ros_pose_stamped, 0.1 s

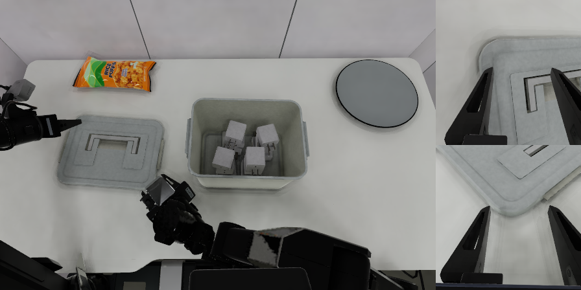R 234 173 41, 66 63 -41, 69 -72 0, 57. L 392 399 65, 56 -42 -71, -16 -90 41, 57. Camera 77 27 673, 38 0 -92, 0 -100 0
right_pose: {position: {x: 0.2336, y: 0.1734, z: 0.0414}, orientation: {x: -0.780, y: -0.313, z: -0.501, w: 0.204}}
right_gripper: {position: 0.0567}
left_pose: {position: {x: 0.3917, y: 0.3987, z: 0.0655}, orientation: {x: 0.925, y: -0.011, z: 0.307, w: 0.226}}
left_gripper: {position: 0.0573}

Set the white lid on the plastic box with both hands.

right_pose: {position: {x: 0.2377, y: 0.1804, z: 0.0407}, orientation: {x: -0.780, y: -0.310, z: -0.505, w: 0.203}}
right_gripper: {position: 0.0562}
left_pose: {position: {x: 0.3937, y: 0.4038, z: 0.0579}, orientation: {x: 0.928, y: -0.004, z: 0.300, w: 0.223}}
left_gripper: {position: 0.0579}
